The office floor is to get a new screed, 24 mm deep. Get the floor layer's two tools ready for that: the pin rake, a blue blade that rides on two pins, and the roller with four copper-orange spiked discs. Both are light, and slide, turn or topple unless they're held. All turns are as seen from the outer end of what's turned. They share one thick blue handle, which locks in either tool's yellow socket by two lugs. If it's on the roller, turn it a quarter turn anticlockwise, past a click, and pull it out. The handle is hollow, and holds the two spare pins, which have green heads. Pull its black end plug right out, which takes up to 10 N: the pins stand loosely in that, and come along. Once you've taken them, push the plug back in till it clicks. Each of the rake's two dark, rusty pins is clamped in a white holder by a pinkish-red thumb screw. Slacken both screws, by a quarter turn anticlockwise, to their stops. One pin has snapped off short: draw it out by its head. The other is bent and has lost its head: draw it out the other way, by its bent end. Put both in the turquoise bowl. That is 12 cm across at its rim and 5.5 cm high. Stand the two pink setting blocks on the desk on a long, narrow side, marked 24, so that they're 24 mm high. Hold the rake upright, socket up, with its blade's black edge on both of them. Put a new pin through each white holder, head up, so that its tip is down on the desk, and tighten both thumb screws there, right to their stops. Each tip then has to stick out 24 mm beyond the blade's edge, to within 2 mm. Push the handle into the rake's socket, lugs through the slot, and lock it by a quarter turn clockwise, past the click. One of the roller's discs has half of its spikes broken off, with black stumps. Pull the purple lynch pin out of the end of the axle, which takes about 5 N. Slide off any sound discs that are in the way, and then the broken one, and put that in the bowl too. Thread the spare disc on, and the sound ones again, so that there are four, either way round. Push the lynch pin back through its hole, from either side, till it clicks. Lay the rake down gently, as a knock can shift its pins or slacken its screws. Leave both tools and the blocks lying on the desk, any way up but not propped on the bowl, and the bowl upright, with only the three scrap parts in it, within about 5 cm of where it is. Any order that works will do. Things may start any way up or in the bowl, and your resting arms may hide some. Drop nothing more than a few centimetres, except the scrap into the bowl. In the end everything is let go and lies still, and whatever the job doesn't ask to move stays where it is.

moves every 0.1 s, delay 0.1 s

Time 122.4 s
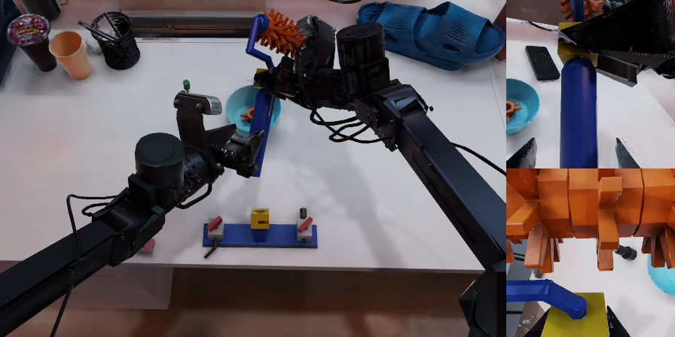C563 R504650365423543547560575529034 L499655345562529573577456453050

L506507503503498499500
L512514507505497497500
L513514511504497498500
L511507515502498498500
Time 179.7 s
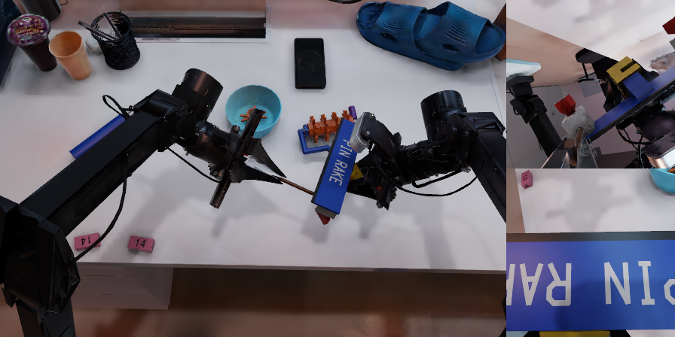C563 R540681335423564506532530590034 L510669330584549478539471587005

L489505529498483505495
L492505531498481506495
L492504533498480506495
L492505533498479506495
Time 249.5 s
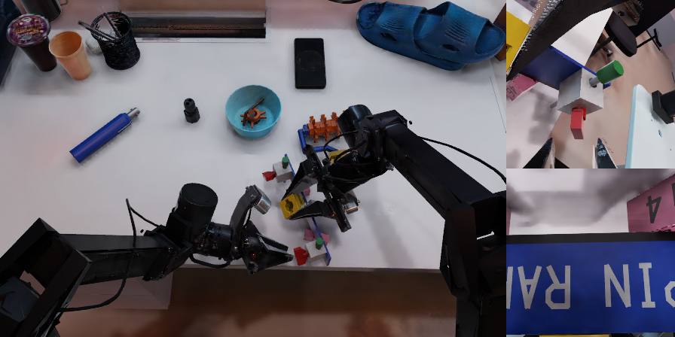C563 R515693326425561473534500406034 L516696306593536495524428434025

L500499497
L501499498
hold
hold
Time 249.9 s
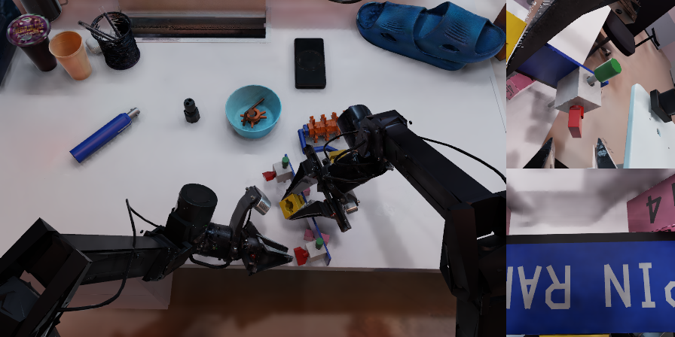C563 R515693326425561473534500406034 L516696306593535494523428434025

hold
L509504500
L519509501501500499500
L520508501
L516504503
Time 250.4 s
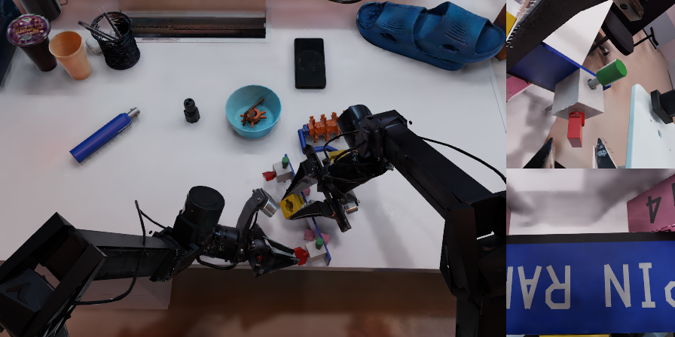C563 R515693326425561473534500406034 L519698305594534493522428434025

L510501504
L507501503
L503501502501499501474
L502500503501499501474
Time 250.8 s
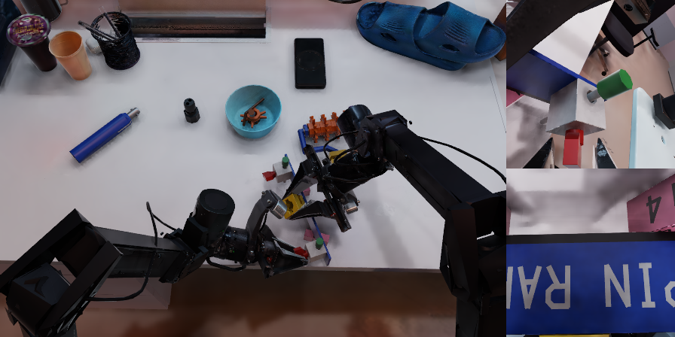C563 R515693326425561473534500406034 L523699305594534493521428434013

L501501503501499501486
L501501503501499501489
L501501503501499501489
L501501502501499500489
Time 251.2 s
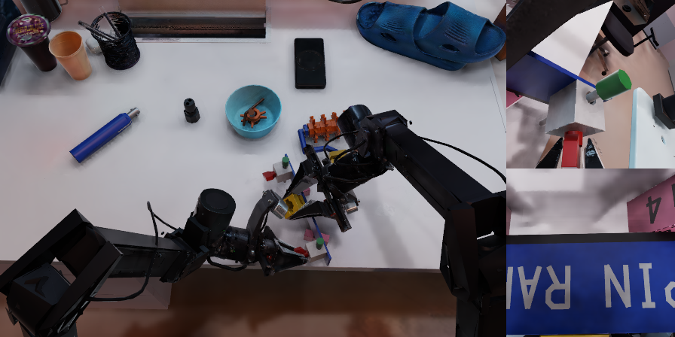C563 R515693326425561474534501406034 L523699305594534493521428434011

L499500502509498503490
L498500503516498506490
L498500502521498508490
L498500503521498508490
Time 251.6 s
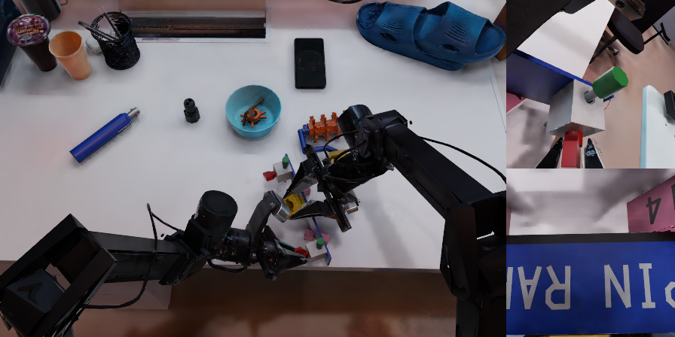C563 R515693326425561474534501406034 L523699305592539498525437426011

L498500503522498508490
L498500502522499507490
L498500502522499507490
L498500502521499507490
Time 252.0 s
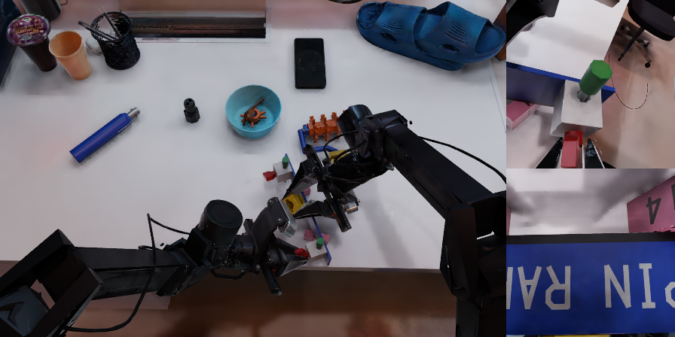C563 R515693326425561474534501406034 L523699306588546510530461413011

L498499502521499508490
L498499502522499508490
L498500502522499508490
L498499502521499507490
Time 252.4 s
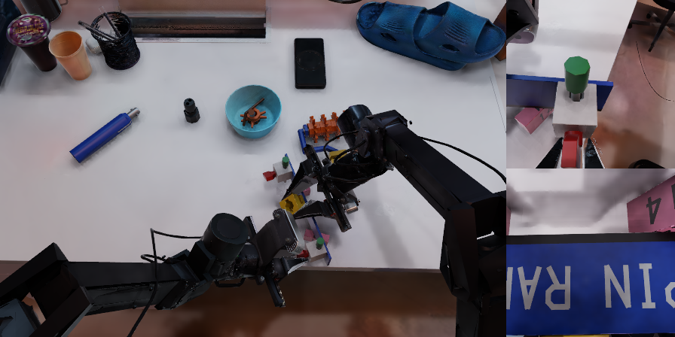C563 R515693326425561474534501406034 L523700306583550525533492406011

L498499501521499507490
L499499501522499508490
L499499501522499508490
L499499501521499507490
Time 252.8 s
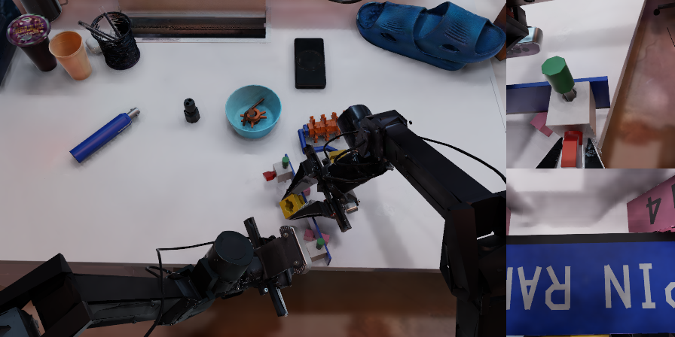C563 R515693326425561474534500406034 L523700306578549539533520408011

L499499501521500507490
L499499501521500507490
L499499500521500507490
L499499500521500507490
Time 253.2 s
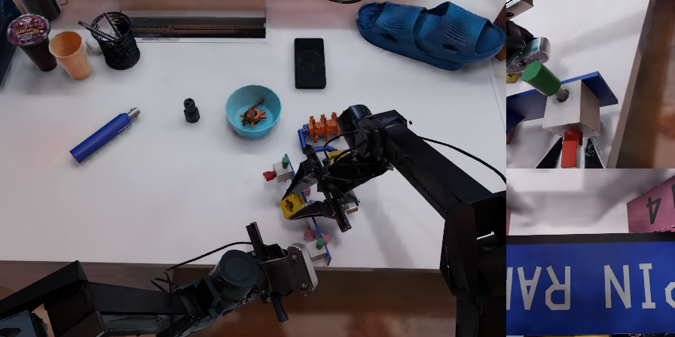C563 R515693326425561473534500406034 L522699307573544552531546417011

L499499500521500507490
L499499500521500508490
L499499500521500508490
L499499500521500508490
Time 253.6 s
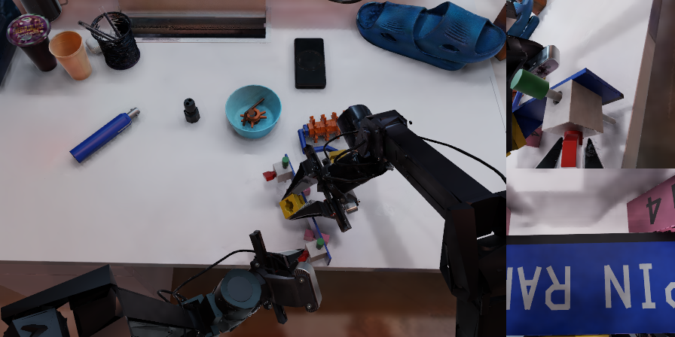C563 R515693326425561474534500406034 L522699307570537562527566430011

L499499500513500505490
L499499500506500503490
L500500499502501501514
L500500499502501501513
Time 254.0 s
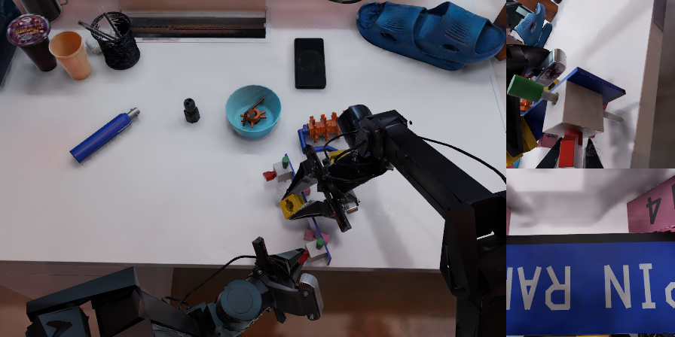C563 R515693326425561474534500406034 L522699307568532567523577440013

L500500499501501501510
hold
hold
hold
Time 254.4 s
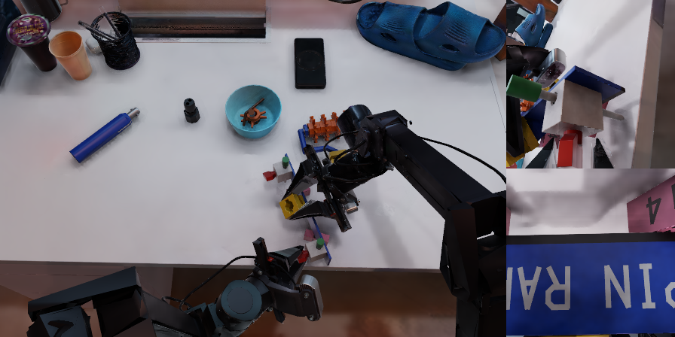C563 R515693326425561474534500406034 L522699307567532567522578441022

hold
L497498495
L494497493
L493496493
L493497495
L494497496
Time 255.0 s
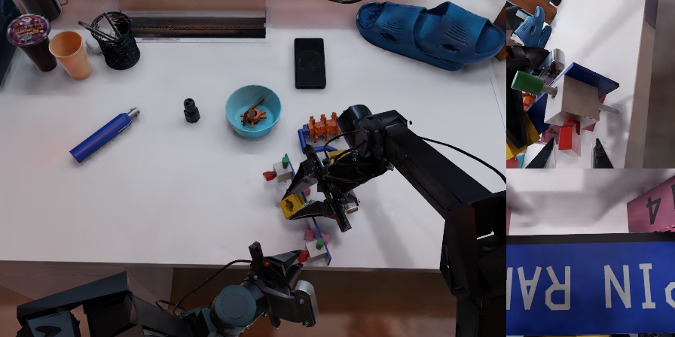C563 R515693326425561474534500406034 L520698305568532566521578441022

L494498496
L494497496
L495498497
L497498499
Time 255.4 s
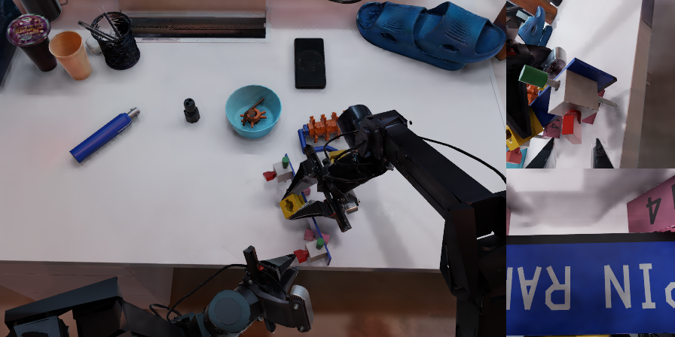C563 R515693326425561474534500406034 L518697303568531566521578441022

hold
hold
hold
hold
R500492500 L486501508497497499500
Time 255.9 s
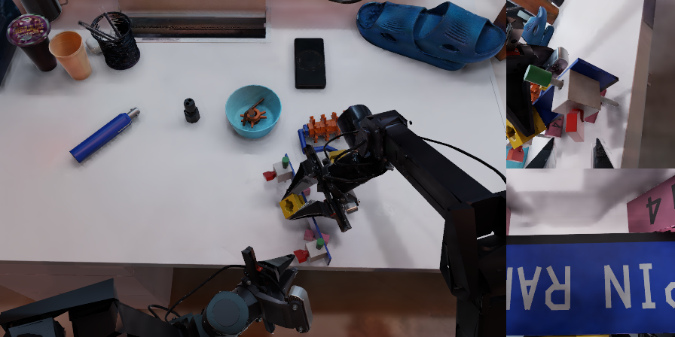C563 R515693326425561474534500406034 L518697303568531566522578441022

R500485499 L474501516493496499500
R500480499 L468501521491495498500
R499474501501501503490 L469502520491496498506
R496469503505501506490 L469504519491496499506
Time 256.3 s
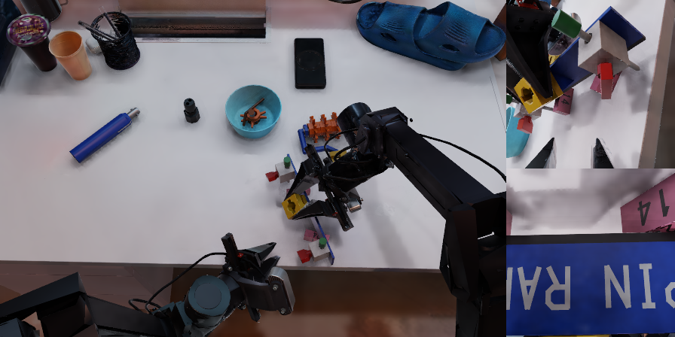C563 R517693326429565473534498406034 L508697309565535568527573437023

R493464505508501509490 L470503518491497499500
R492466508512500511490 L469502519490496499500
R492471508514500511490 L469503518490496498500
R492474509515500511490 L469504518490497498500
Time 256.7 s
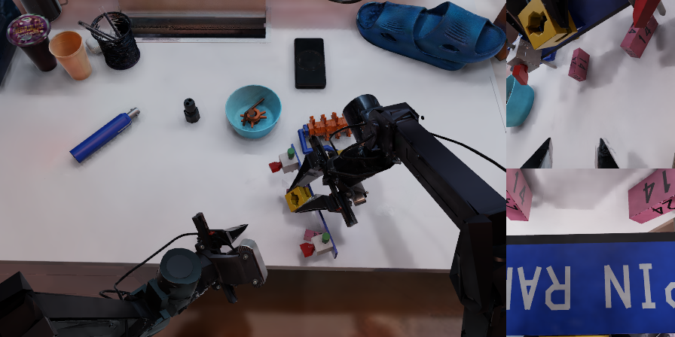C563 R518688327428566480533507406034 L496697317561541568533565432028

R492474511516500512490 L470503517490497499506
R492474512516499512490 L470502518490497499506
R492475511516499512490 L471501518491497498500
R491474510517499512490 L470503518490497498500
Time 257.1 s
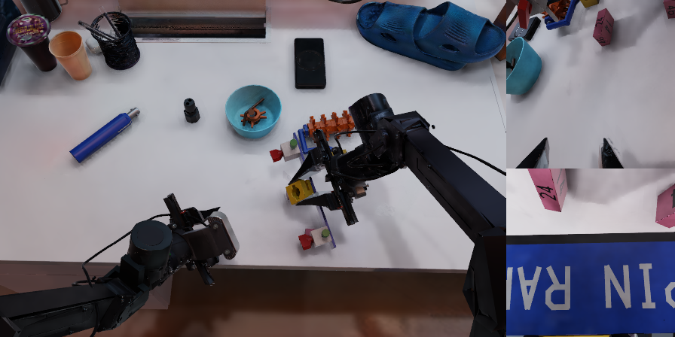C563 R518686330425565491531523408034 L484697324557548567539556427032

R491473511518498512490 L470502518490497498500
R492473512518498512490 L470501518491497498500
R492473511518498512490 L470501518491498498507
R492473510519498512490 L470501518491498498507
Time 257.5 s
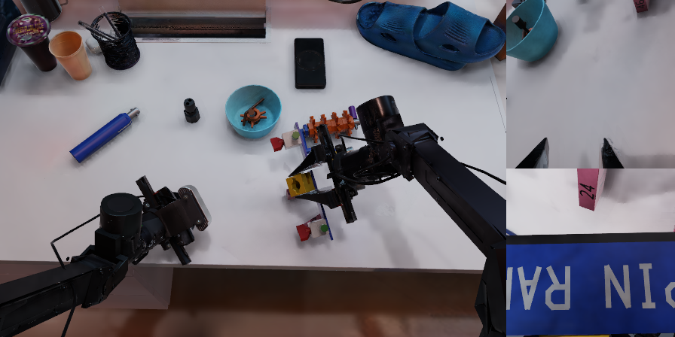C563 R518685334422562502528539412034 L471697332553554565547546424034

R492471511519497512490 L471502518491498499500
R492471512520497511490 L471503517490498499500
R492471511520496511490 L470502517490497498500
R492471510520496511490 L470502517490497497500
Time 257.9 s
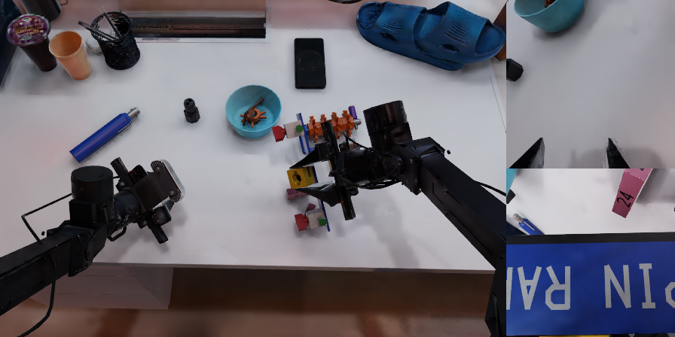C563 R518683337419557513525554420034 L459697341550560563552537423039

R492470510520496511490 L471502517490498497506
R492469509521496511490 L471502517490498498506
R492469509521496511490 L471502516490497498500
R492469509521496510490 L470502516490497497500
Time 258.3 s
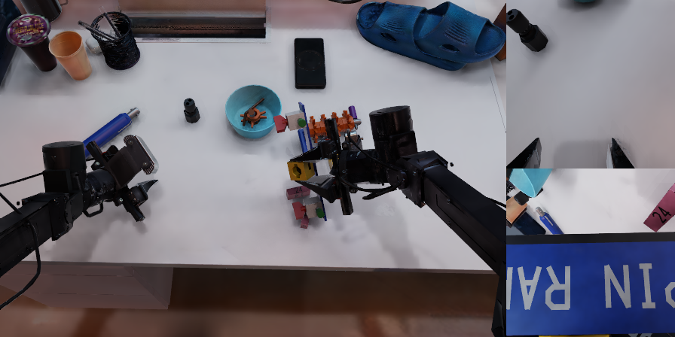C563 R518681341417550523521568430034 L447697349547566559558527423044

R493468509521496510490 L470502517491497497500
R493468509521496510490 L470502517491497497500
R494468509522495510490 L471501516490497497506
R494468508522495509490 L471501516490497496506
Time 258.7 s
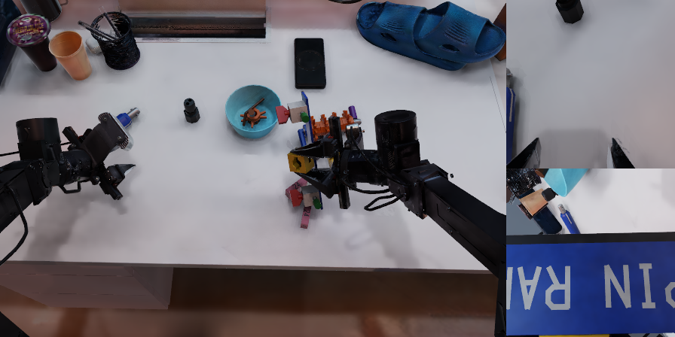C563 R518679344415541532517580442034 L434697357544571554564518425045

R493468507522495509490 L472501516490497496500
R493470506522495509490 L471501516490497496500
R493472506522495508490 L473501515491497496500
R494472505520495507490 L476501512492498496500
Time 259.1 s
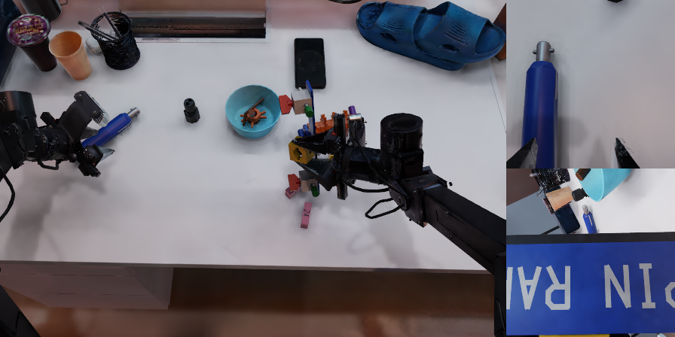C563 R518676348413529540511590459034 L421697366542577548570507429049

R494473503517495506490 L484501508493499497500
R495473503518495506490 L494506507495500497505
R495474502518495506490 L501510507497500497505
R495474502518495506490 L502512507498500498500
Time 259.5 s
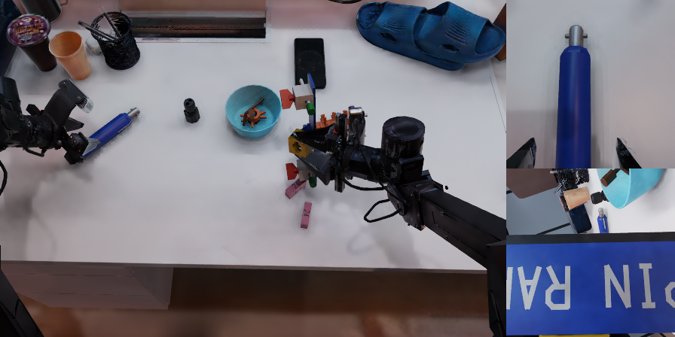C563 R518675351412521543508595470034 L415700369542579545572501430053

R495474501516495506490 L503508508
R495475499515495505490 L502505508500500499500
R495476497513495504490 L501504506
R495476499515495504490 L500503503
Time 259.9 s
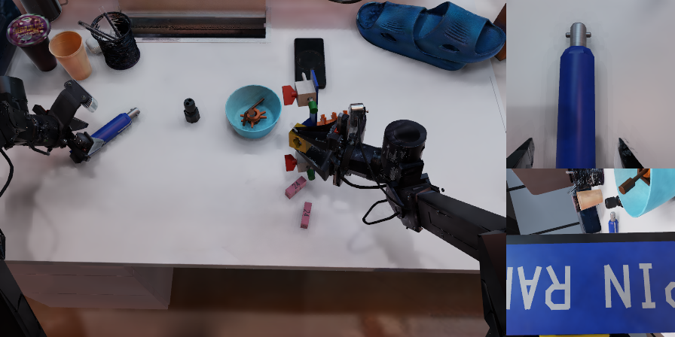C563 R518674352412515545505597477034 L416702371543579544572500430053

R495475501518495505490
R496474502520496505490
R496473501519496505490
R496475498515495504490
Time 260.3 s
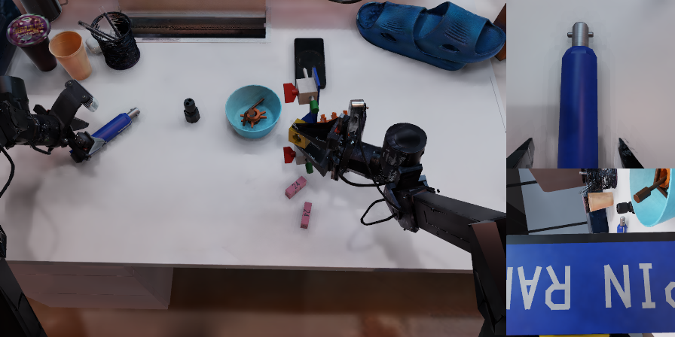C563 R518673354412508547503599487034 L416703372543579544572500430053

R496477496512495503490
R496478495510495502490
R495478495510495502490
R495479495509495502490
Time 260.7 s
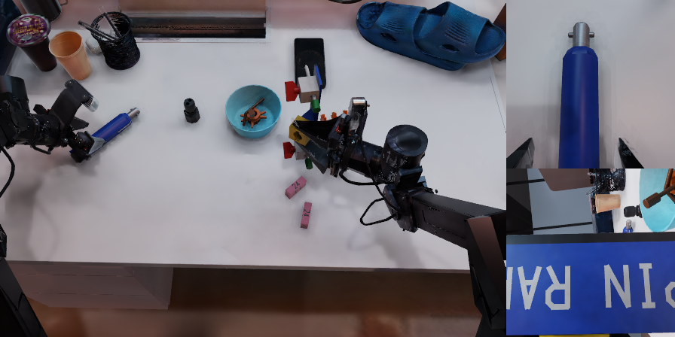C563 R518672355412505547501600491034 L416703372543579544572500430053

R495479495509495502490
R497482496507496501490
R498488497505498501490
R499493498503499500490
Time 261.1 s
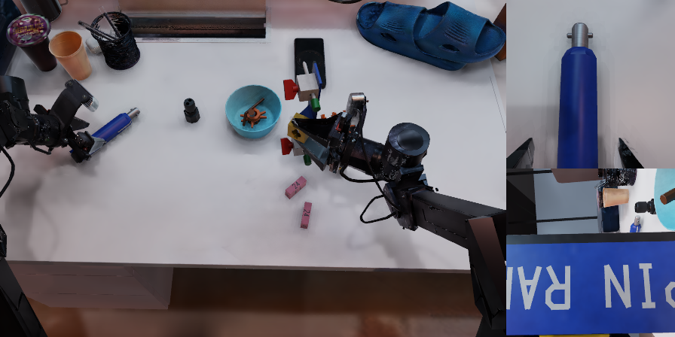C563 R517668354410501544500600497034 L416703372543579544572499430053

R500496500
hold
hold
hold
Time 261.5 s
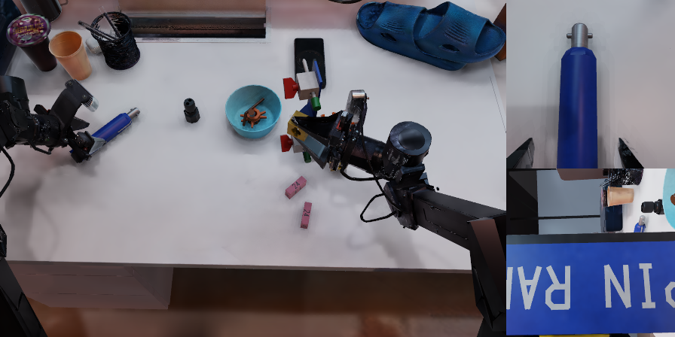C563 R517667354410500544500600499034 L416703372543579544572499430053

hold
hold
hold
L505509505
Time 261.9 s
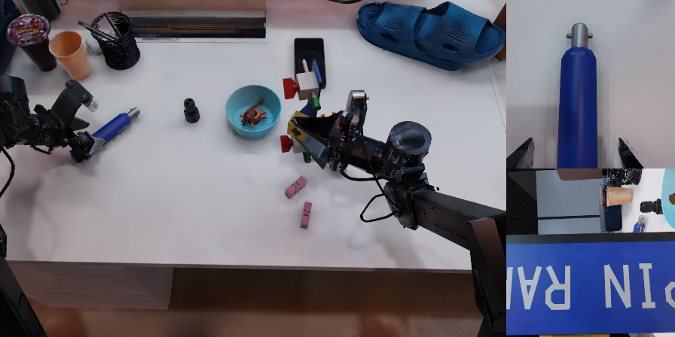C563 R517667354410501544500600499034 L416703372543579544572499430053

L510519510500501500500
L511520511
L509515510
L503507508
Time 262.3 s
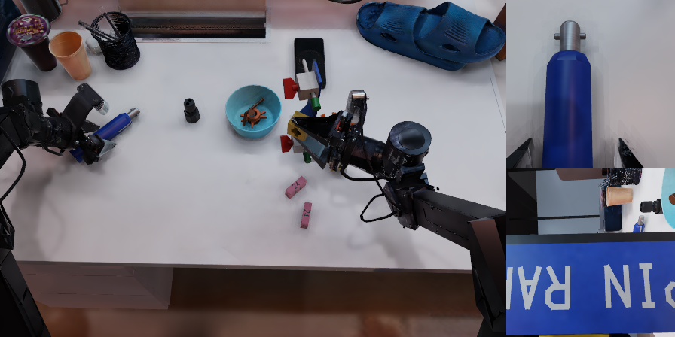C563 R517667354410501544500600499034 L420709374545579542570498429053

L500505506
L499503504500499501467
L498501503500499501467
L498500501500499501478
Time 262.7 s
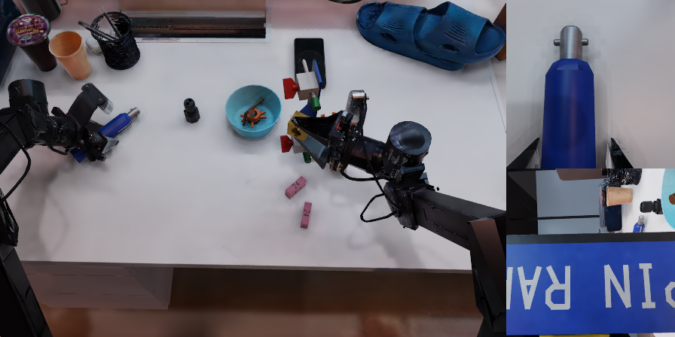C563 R517667354410501544500600499034 L421710376545578543571498429037

L499501500500499501491
L498500500500499501491
L499500500500499501490
L500483498
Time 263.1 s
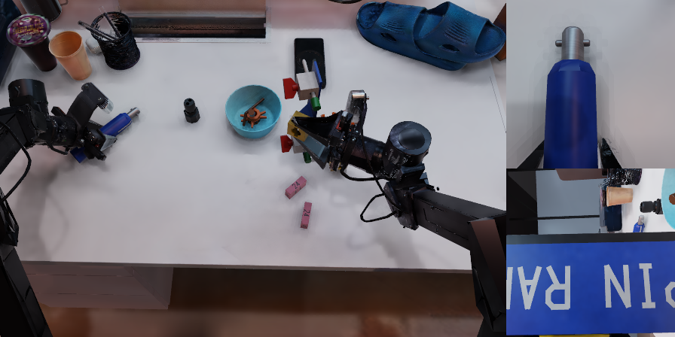C563 R517667354410501544500600499034 L421710376545578543571498429031

L501465496499500500490
L514463490496499494490
L526468486494499488490
L529482484492499487490
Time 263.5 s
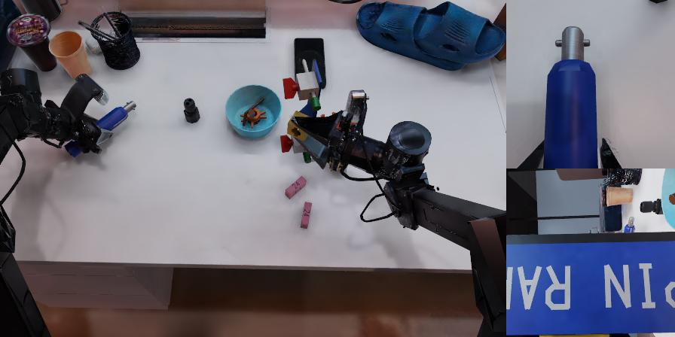C563 R517667354410501544500600499034 L424701374546579540572493431031

L532486481491499486490
L533484480491499485490
L531483483492499486490
L532482483492499485490
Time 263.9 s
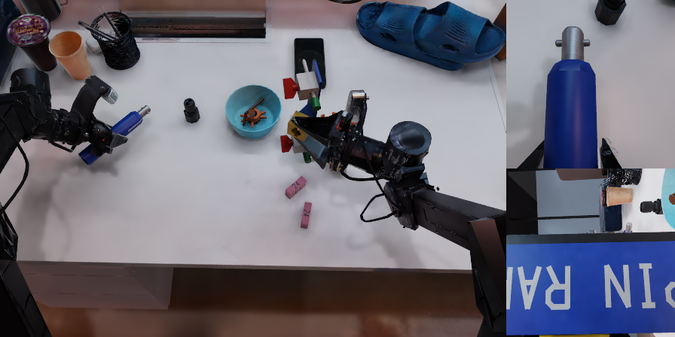C563 R517667354410501544500600499034 L434697367557576532571474435031

L533482481491498484490
L530483483492499485490
L532482483492499485490
L533482481491498484490
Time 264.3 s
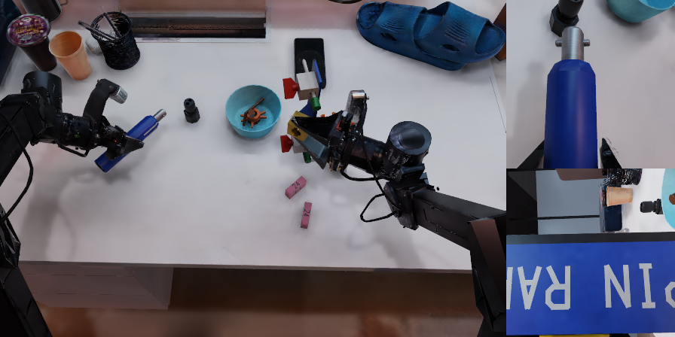C563 R517667354410501544500600499034 L444693361567570526568457441031

L531483482492499485490
L531482483492499485490
L532481482492498484490
L530481484493499485490
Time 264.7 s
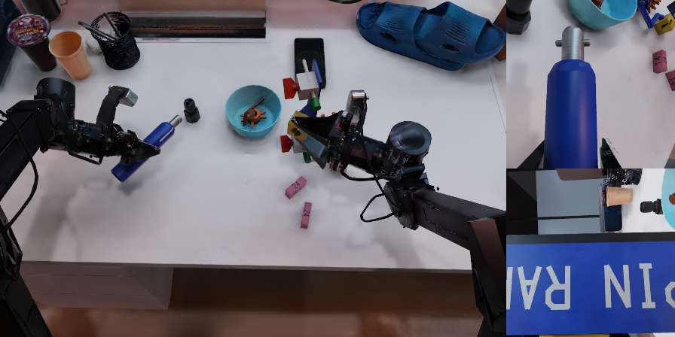C563 R517667354410501544500600499034 L453690355575563520563442448031

L531480484493499485490
L533481483491498484490
L530482484492499485490
L530480484492499484490
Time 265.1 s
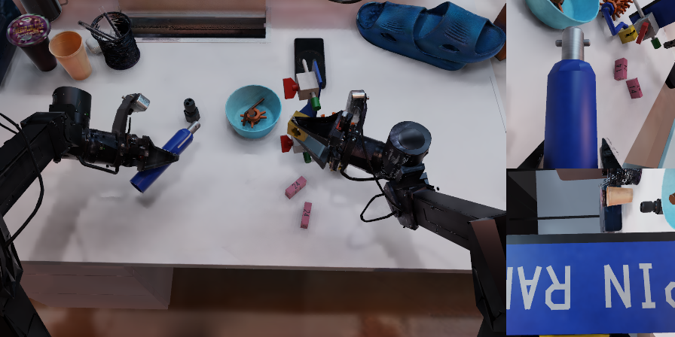C563 R517667354410501544500600499034 L466685347584552515553426458031

L531479483492498484490
L528480485493499485490
L530480485493499484490
L531480483491499484490
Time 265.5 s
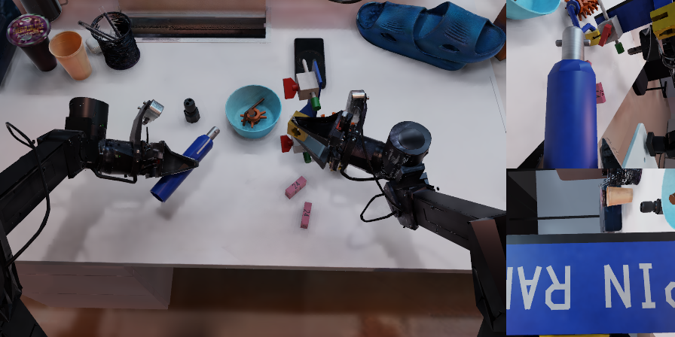C563 R517667354410501544500600499034 L475681341590541513543415469031

L528480485492499485490
L529479484493500485490
L530479483492499484490
L527480484493500486490
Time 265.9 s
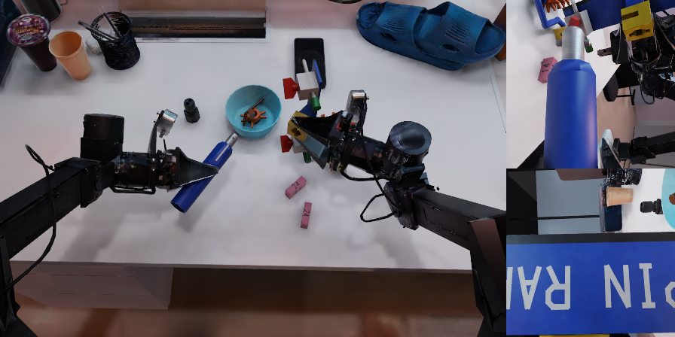C563 R517667354410501544500600499034 L484677336595529513532407480031

L528478485493500485490
L529478483492499485490
L526481485493499486490
L524481490495498488490
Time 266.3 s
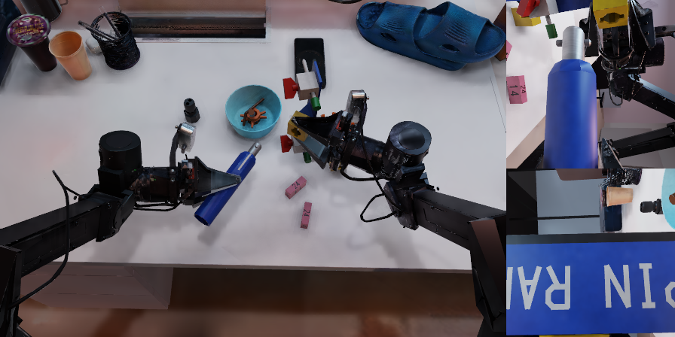C563 R517667354410501544500600499034 L497672328599513510514401493031

L522483493495498489490
L520487494495498491490
L516489494496498492490
L511491497498498494490
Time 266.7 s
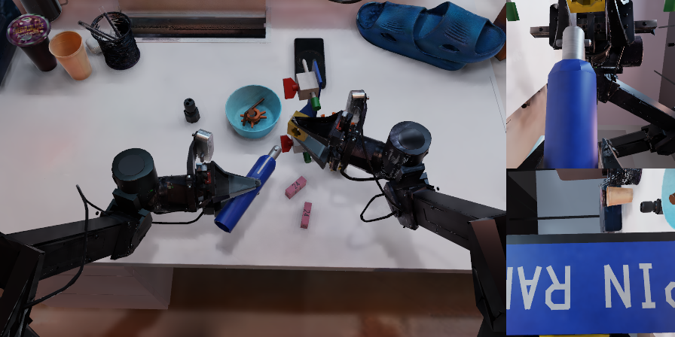C563 R517667354410501544500600499034 L504668325599504512504400500031

L508494503500499496490
L506496508
L505496510
L504495509
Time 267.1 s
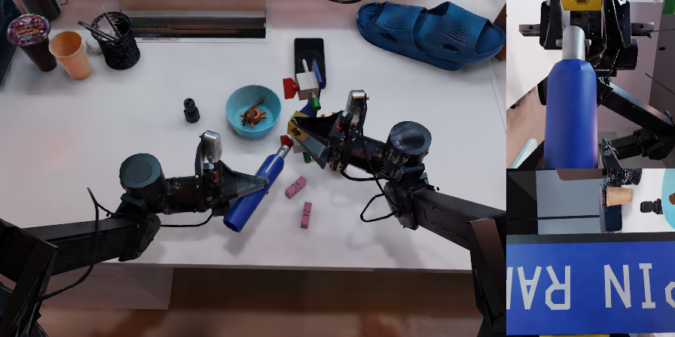C563 R517667354410501544500600499034 L506667326599501512501400502031

L504497508
L505498508
L504498506
L502497504
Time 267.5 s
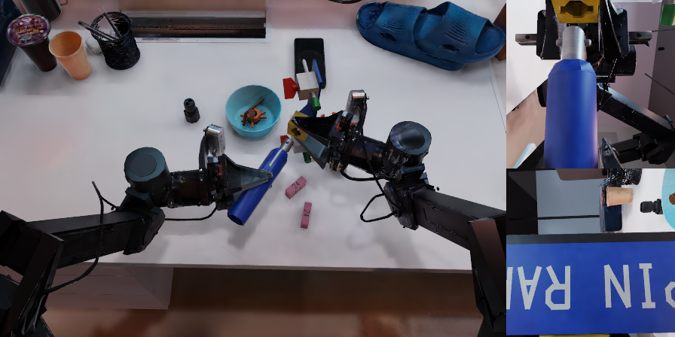C563 R517667354410501544500600499034 L508667328599501512501400502031

L501498503
L500498502
L500498502
L500498502
